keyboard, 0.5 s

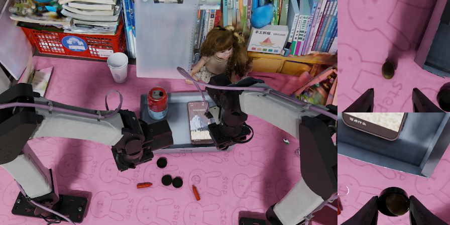R 163 750 420, -1 100 1, 93 0 36, 31. L -107 783 391, -10 96 28, 92 -2 38, 39. Camera 834, 0 81 58, 100 0 0

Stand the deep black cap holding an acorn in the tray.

R> a92 r5 w47 e27 x11 L> d1 x1
